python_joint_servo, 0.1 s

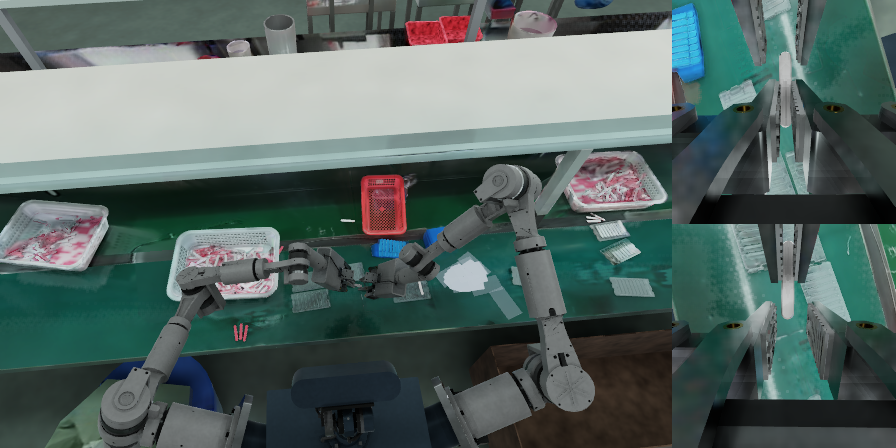R joints 23 74 -35 -109 44 27 69, 404 -100 148, 34 41 -85, 94 -25 25, 21. L joints 12 93 -33 -88 -63 80 13, 410 -56 155, 13 -41 -90, -93 25 -25, 7. Camera -144 17 1295, 56 -4 -83, -8 -100 -1
right.servo_j([0.402, 1.300, -0.609, -1.905, 0.763, 0.479, 1.208])
right.gripper.move(0.021)
left.servo_j([0.212, 1.622, -0.585, -1.529, -1.091, 1.398, 0.234])
left.gripper.move(0.007)

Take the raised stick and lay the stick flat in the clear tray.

right.servo_j([0.401, 1.302, -0.607, -1.902, 0.765, 0.477, 1.209])
left.servo_j([0.218, 1.617, -0.584, -1.531, -1.088, 1.397, 0.232])
left.gripper.move(0.002)
